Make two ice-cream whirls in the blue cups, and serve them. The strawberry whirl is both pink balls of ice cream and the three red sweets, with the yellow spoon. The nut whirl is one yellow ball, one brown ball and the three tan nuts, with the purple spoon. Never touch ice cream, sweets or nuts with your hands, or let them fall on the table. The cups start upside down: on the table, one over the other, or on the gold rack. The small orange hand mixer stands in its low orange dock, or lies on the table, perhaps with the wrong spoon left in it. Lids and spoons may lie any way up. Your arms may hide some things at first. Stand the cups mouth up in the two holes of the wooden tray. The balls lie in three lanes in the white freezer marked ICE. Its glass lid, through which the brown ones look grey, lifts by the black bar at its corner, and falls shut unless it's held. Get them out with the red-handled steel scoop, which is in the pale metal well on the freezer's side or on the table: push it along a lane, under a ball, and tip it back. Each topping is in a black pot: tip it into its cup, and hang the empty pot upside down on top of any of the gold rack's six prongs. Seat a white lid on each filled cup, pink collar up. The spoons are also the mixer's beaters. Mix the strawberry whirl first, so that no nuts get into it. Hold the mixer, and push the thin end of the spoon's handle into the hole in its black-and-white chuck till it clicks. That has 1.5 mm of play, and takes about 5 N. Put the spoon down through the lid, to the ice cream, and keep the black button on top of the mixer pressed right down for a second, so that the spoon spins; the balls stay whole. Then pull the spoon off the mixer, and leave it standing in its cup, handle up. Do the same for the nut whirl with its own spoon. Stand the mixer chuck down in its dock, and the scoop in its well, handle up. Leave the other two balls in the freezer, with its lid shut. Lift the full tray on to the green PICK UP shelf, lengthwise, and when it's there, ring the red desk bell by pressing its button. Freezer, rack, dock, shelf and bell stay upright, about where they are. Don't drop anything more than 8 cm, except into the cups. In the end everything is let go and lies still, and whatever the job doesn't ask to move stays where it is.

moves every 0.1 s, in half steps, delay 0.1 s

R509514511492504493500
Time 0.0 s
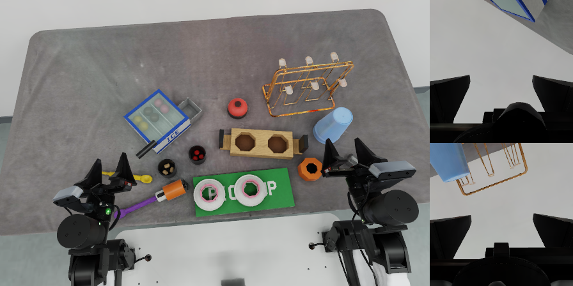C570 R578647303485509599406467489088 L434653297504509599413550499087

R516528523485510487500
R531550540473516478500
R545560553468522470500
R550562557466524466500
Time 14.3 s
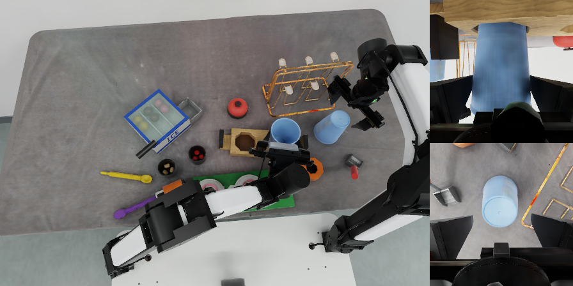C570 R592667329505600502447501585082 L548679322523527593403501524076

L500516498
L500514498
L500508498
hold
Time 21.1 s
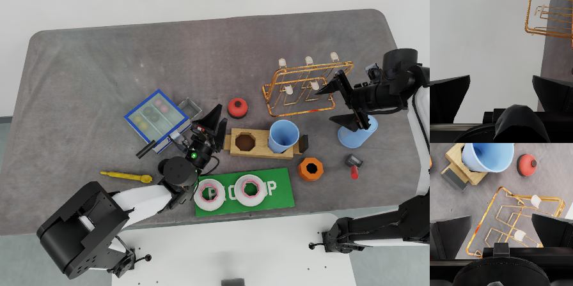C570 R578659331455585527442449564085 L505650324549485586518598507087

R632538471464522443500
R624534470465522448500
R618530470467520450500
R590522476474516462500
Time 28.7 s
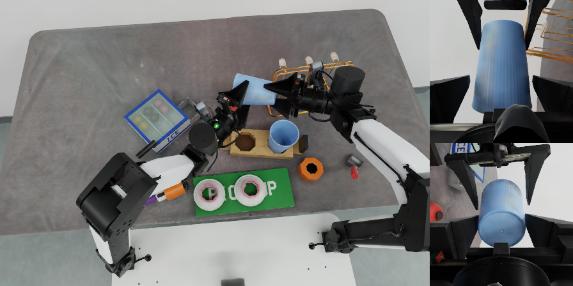C570 R533650337407520531482402507064 L523651341560486579521598501087

L507500511
L504502504498500502471
L502502502500500502471
L502500502500500500483
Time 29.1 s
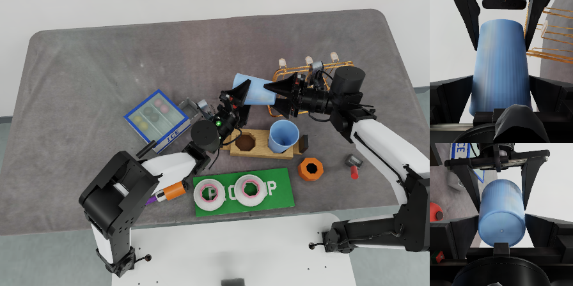C570 R533650337407519531482402507064 L524651342560487579521598501075

L500498502500500500484
L500498502500500500484
L500500502500500500484
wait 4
R500500498500500500520
R500500498500500500520
R500500500500500500514
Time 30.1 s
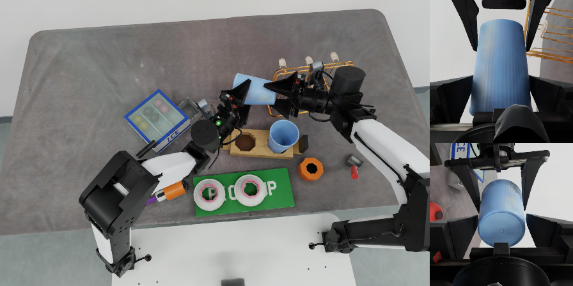C570 R533650337407519531482402507075 L524651342560487579520598501075

hold
hold
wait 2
R514498495
R531494490
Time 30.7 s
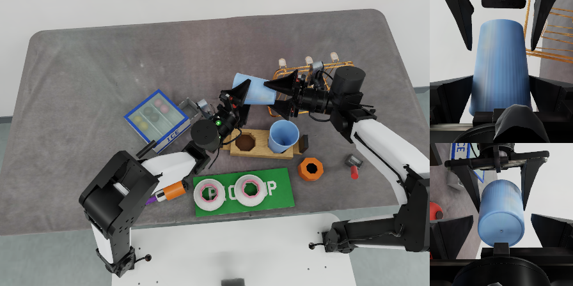C570 R533649337407519531482402507082 L524651343560487579520598501075

R551492483
R560492478
R554494478
R543494481
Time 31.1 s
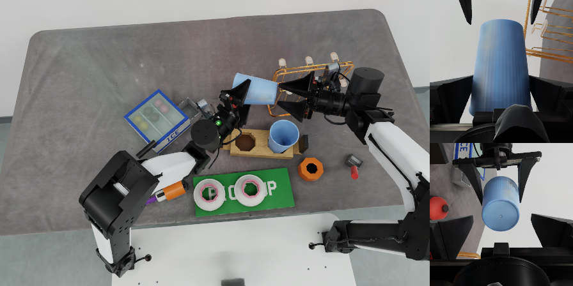C570 R543648334407519532482402507082 L524651343560487579520598501075

R523494490 L500504498501496512490
R508496495 L500508496502494526490
L499516492505490546490
L499522490506488559490
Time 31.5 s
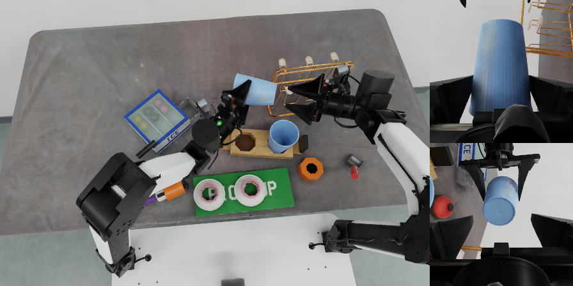C570 R547647332407519531482402507082 L523652342559492580511599502075

L499528490506486567490
L497530492505486571490
L498532494505484571490
L498538496505482571490
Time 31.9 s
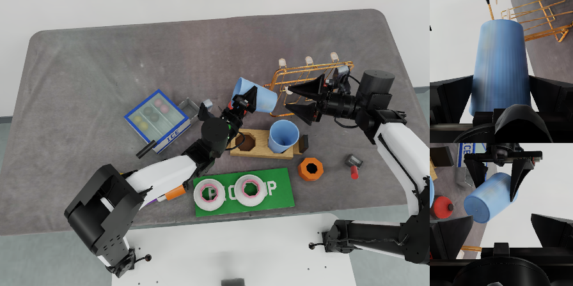C570 R547647332407519531482402507082 L523656340552511585471596505075

L499542492503482570490
L497542488503484570490
L493544480503486572490
L492542475503488572490
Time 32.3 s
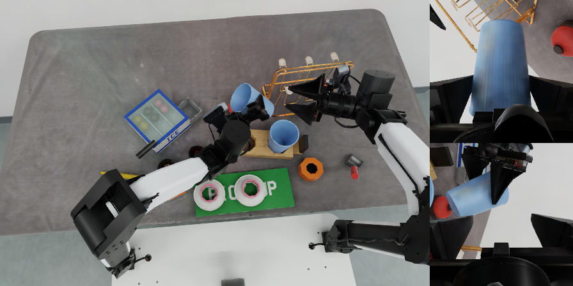C570 R547647332407519531482402507082 L524662338535527590434575503075

L490540469503490572490
L490536465503492572490
L491536459503494572490
L489536453503496570490
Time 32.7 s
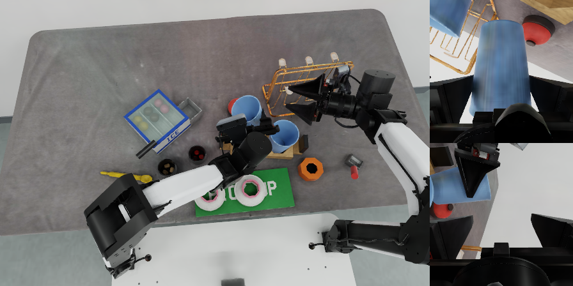C570 R547647332407519531482402507082 L523669332517536592408540501075

L489532455504496562490
L491528461504498552490
L491514479502498530490
L490504493501496514490
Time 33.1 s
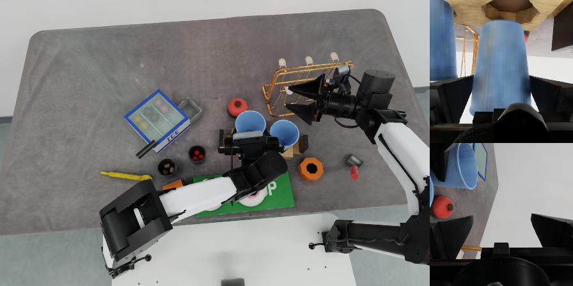C570 R547647332407519531482402507082 L523674324504538592400506502075

L492498501502496506490
L492498501
L494500502
L494500502
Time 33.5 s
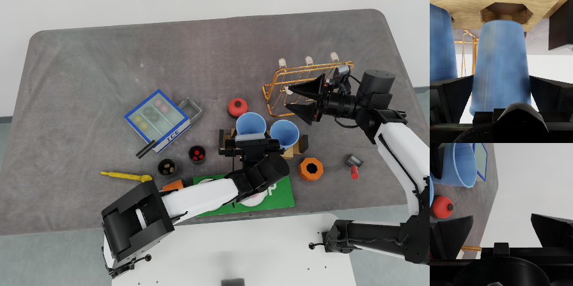C570 R547647332407519531482402507082 L523674323503538592400503502075

L496500500
hold
hold
hold
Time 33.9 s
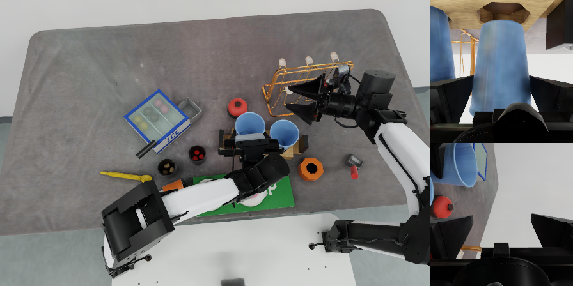C570 R547647332407519531482402507082 L522674323501538593400501501075

hold
L500514500
L498524498498500498490
L498528498
L500518498
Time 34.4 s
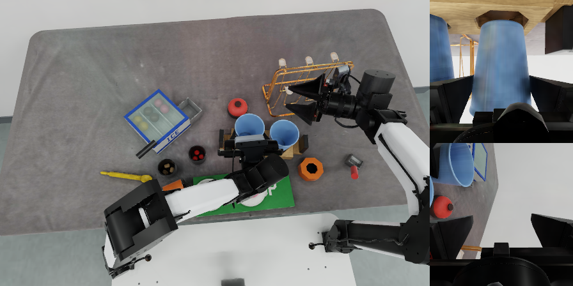C570 R547647332407519531482402507082 L522677323501538592400501501075

L502514500
L502514500
L502518500
L502520498
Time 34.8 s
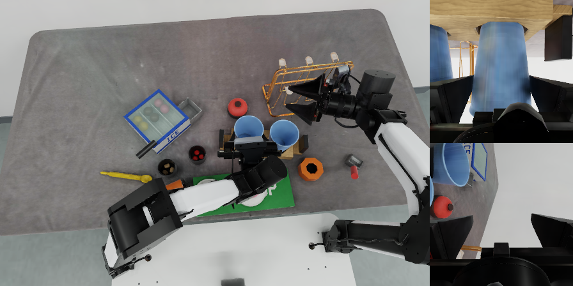C570 R547647332407519531482402507082 L522679323501538592400501501075

L502520498
L502514498
L502508500
L502504500
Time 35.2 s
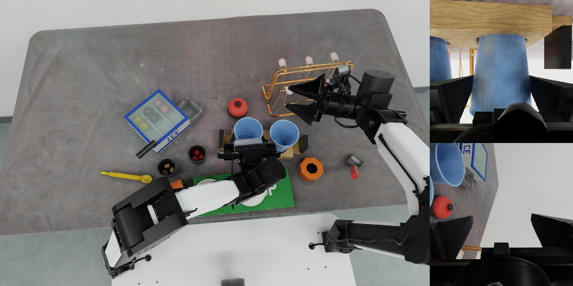C570 R547647332407519531482402507082 L522682323501538592400501501075

L500504498
L500504498
hold
hold
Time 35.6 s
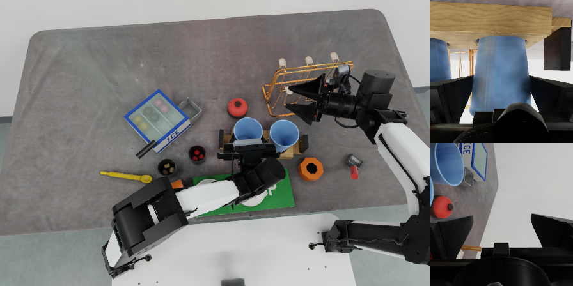C570 R547647332407519531482402507082 L521682323501538592400501501075

hold
hold
hold
L500500500500500500514
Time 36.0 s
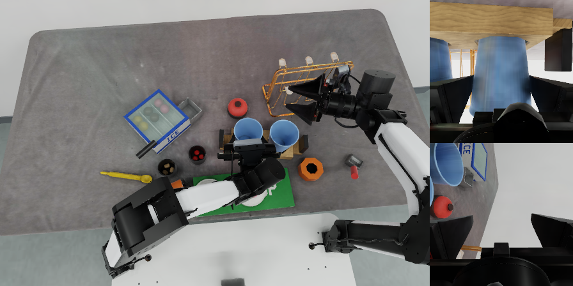C570 R547647332407519531482402507082 L522683323502538592400502501075

L500500500500500500514
R511504489497506488500 L499492478500500500511
R522508475496512476500 L499484458
R541520459493524459500 L480474439499504510500
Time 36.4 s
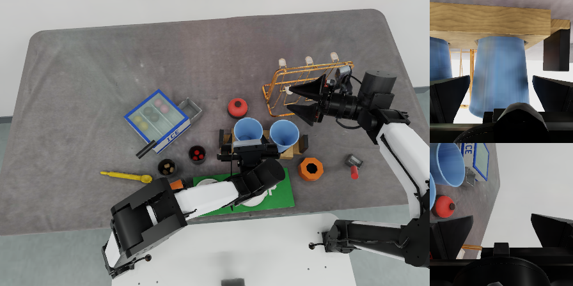C570 R548647331408523532478403508082 L522682321502539592400503501087

R552530447492530447500 L457472431497508520500
R558534442488532441500 L419478450496518536500
R560538440486532439500 L392486469497524546500
R550548439480532441500 L385486484495528552500
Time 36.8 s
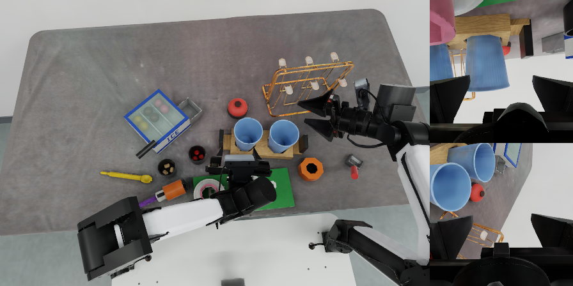C570 R557648320427551546451415518082 L511677310504541591401489510087

R538556438476532442500 L390480491495530552500
R542560435474534442500 L388484494493530550500
R555562432474536442500 L386490494491528549500
R569556428478538440500 L386498490491526547500
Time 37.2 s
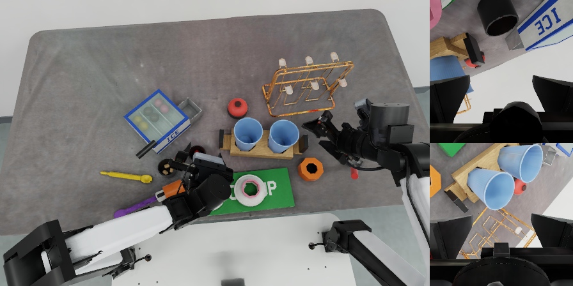C570 R564655308460578549429440537082 L487673308506546589411462526087

R577552427482538439500 L387504486493526546500
R587544428490538437462 L387514478493526546460
R593540430496538436462 L390518473493528544460
R596532440506536436476 L398522471495526542473
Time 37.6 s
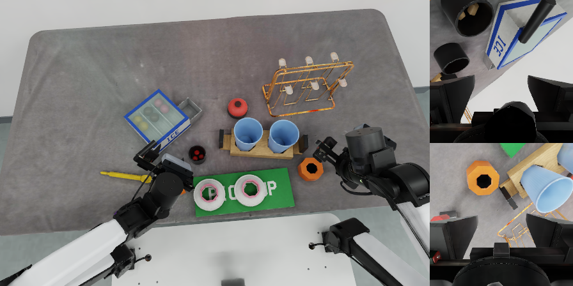C570 R575663294501589546421473555059 L464673306505551586428442538064

R598526448514532435495 L404524469497526542493
R583520461516526445500 L427518477496522534500
R566516472517520455500 L447510486496518526500
R539506487512514475500 L478504493497514514500
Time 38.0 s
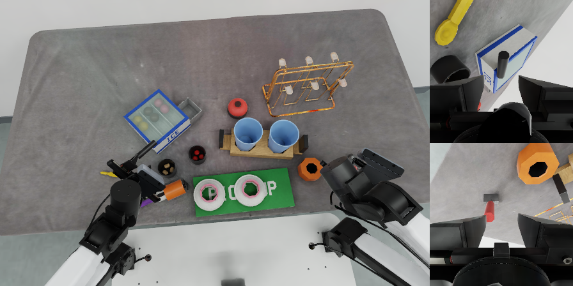C570 R588669285538579548425497566045 L446676302502553585447429546047

R524498494507508486500 L498502496498510506500
R514496499505504492500 L506500498
R510496499502502494500 L504498500
R510496499502502494500 L504496500
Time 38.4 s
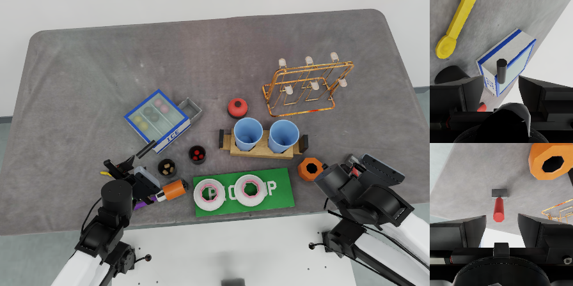C570 R591669284545575548427499569045 L444677301503554584452427549047

R510498499502502494500 L504496500
R508498499 L502496500
R504498498 L502496500
hold
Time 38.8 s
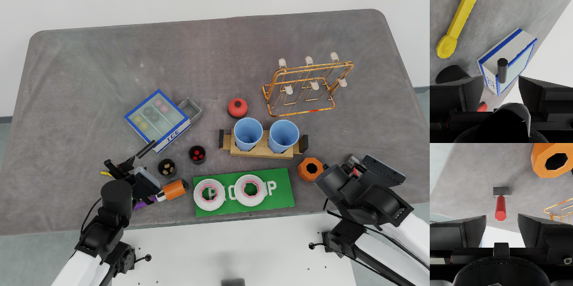C570 R592669283547574549428500569045 L444677301504555584453427550047

hold
hold
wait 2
R507512509 L501508514
R515524517 L502516526
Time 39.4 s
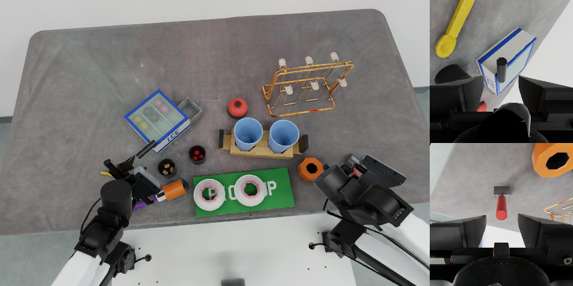C570 R592669283548573548428500570045 L444677301504555584453427550047

R516530525 L501520538
R514534527500494502500 L501522540
R512532529500494502500 L503520540
R510530529502492502500 L503518538
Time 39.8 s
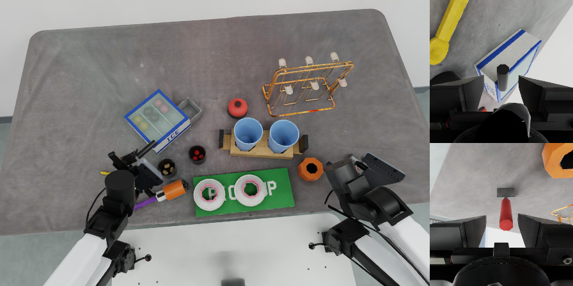C570 R597675286549573547429502571045 L444681308503556583453428550047

R503518522502494504460 L502510524504500498464
R495506514502494504460 L501500510504500498464
R493500508502496502470 L500500502502500500479
R496500504500498502483 L498502500500500500495
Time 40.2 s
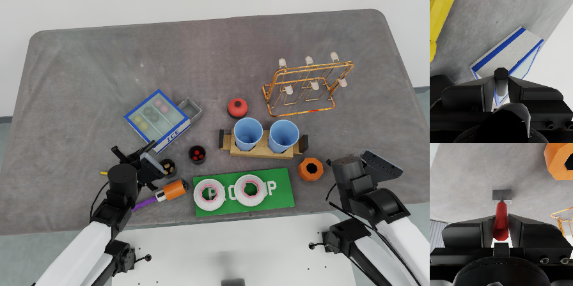C570 R598678289548573549428501569017 L445683312504554584452427550017

R496500502500498502483 L498502500502500500495
R496502502500498502483 L498502500502498500495
R496476502 L496482502489498489505
R496450502 L496462504475498478500
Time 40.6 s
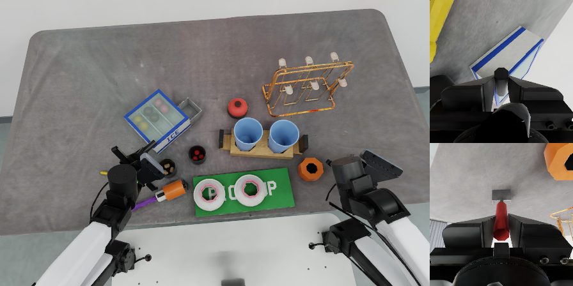C570 R598677289547573549428501569017 L445683312505555583452428550017

R489420509502494502490 L492448505466500470500
R483408517500490500490 L489440509464500466500
R448416535500476504490 L485440513464500464500
R417428547500462506490 L481442517464500466500
